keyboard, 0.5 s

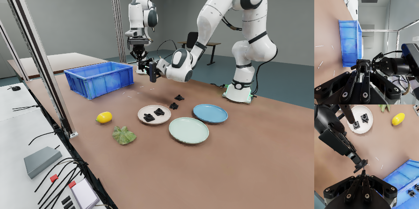R -126 222 1002, 1 100 0, -98 0 -22, 2. L -92 232 959, -75 0 66, 0 -100 0, 18. Camera 479, 0 49 87, 100 0 0

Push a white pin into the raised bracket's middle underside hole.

R> a1 s1 q12 x2 L> x18
